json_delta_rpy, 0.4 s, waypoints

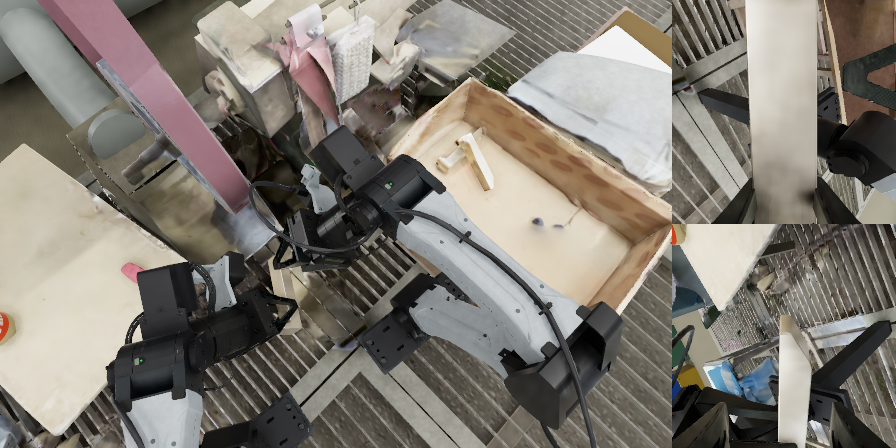R 172 -50 203, 18 70 -69, -33 -62 -71, 50. L 129 2 179, -6 -71 -70, -17 -69 70, 27. Camera -5 -4 821, 29 -20 -94, -60 -80 -1

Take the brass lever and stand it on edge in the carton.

{"right": {"position": {"x": 0.4, "y": 29.0, "z": -34.6}, "rotation": {"roll": -1.5, "pitch": 2.4, "yaw": -0.9}}, "left": {"grip": 0.00}}
